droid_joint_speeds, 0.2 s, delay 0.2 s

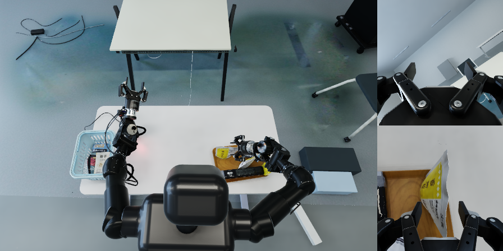R joints 64 -47 0 71 31 5 -38, 433 -244 120, 31 45 -84, 94 0 35, 64. L joints -58 11 -48 -28 -12 -26 -23, 684 287 402, 93 -7 36, 18 -78 -60, 87. Camera -92 -5 1313, 49 1 -87, 3 -100 0

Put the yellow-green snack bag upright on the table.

[-0.04, -0.18, -0.04, 0.33, -0.03, -0.07, 0.10, 0.56, 0.00, 0.00, 0.00, 0.00, 0.00, 0.00, 0.00, 0.00]
